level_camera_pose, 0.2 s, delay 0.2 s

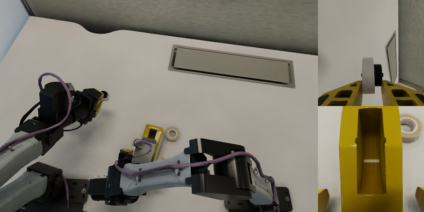R -40 757 221, 19 69 69, 96 0 -26, 94. L -192 679 392, 47 54 70, 29 -84 45, 20. Camera 792, 0 88 47, 100 0 0
R490689305519569569596500474094 L452670348547554570529416545020

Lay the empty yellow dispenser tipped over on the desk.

R490689305519569569596500474054 L452670348547554570529416545016
